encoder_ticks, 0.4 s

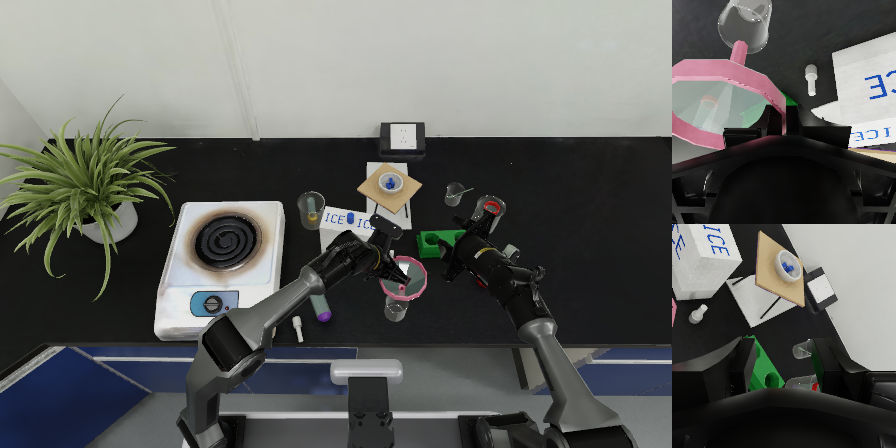R joints 7 71 -55 22 23 104, 371 -221 264, 82 24 -52, 56 -49 67, 45. L joints -49 112 -104 2 57 -11, 333 -79 188, 36 -36 -86, 63 77 -6, 3. Camera -117 17 998, 57 1 -82, 0 -100 -2
2124,2858,1418,2303,2307,3231,45,1492,3324,868,2067,2693,1920,3

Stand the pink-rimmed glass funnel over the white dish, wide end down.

2124,2858,1418,2303,2307,3231,46,1583,3314,852,1866,2665,1850,0
